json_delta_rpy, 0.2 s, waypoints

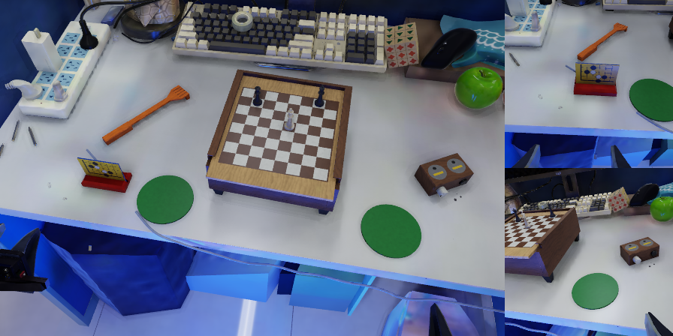R 238 -245 151, 96 23 -15, 21 -96 -17, 88. L 273 298 125, 92 -3 -39, -1 -100 4, 43. Camera 75 -28 605, 57 8 -82, 13 -99 0

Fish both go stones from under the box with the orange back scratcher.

{"left": {"position": {"x": 33.3, "y": -2.4, "z": 1.5}, "rotation": {"roll": 2.7, "pitch": 4.0, "yaw": -4.7}, "grip": 0.39}}
